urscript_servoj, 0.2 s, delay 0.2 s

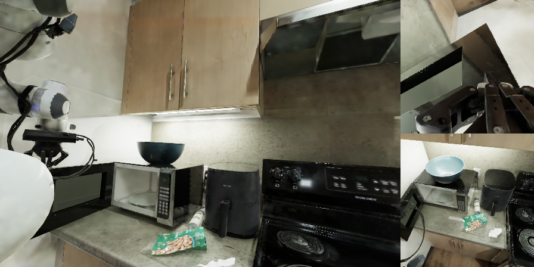R joints 27 -2 27 -124 6 136 -12, 337 481 268, 9 21 -97, -90 44 2, 0. Camera -25 -306 391, 92 38 8, 37 -93 4
servoj([0.4744, -0.0377, 0.4639, -2.1677, 0.1007, 2.3680, -0.2150])
rq_move(254)

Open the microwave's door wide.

servoj([0.4762, 0.0103, 0.4693, -2.1453, 0.0562, 2.4043, -0.1861])
